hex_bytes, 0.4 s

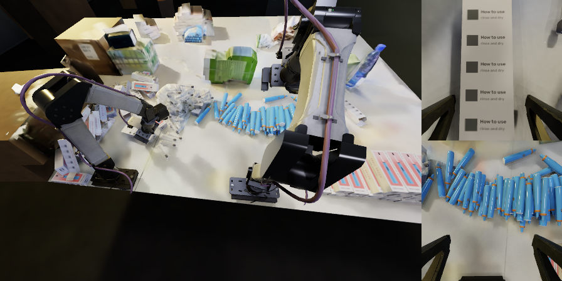R 218 331 411, 5 88 48, 99 0 -10, 90. L -387 631 438, -47 87 16, 32 0 95, 77. Camera 656, -4 85 53, 100 5 0

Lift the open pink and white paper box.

8008008008008008000007FE7F9803800800800249
